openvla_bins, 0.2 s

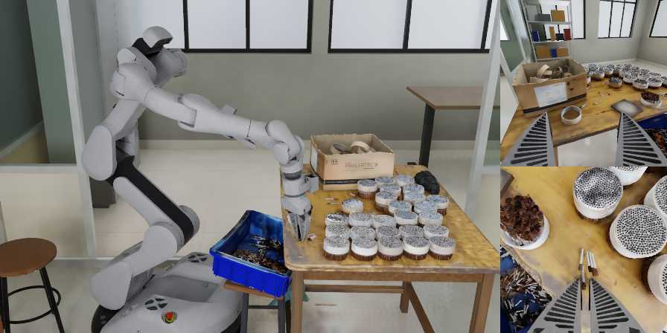R 176 237 1752, 16 87 46, 65 26 -72, 13. L 40 -106 2213, 88 46 -15, -33 34 -88, 119. Camera 843, 0 -94 -34

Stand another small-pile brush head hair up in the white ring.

128 128 128 128 128 128 32 128 128 128 128 128 128 253
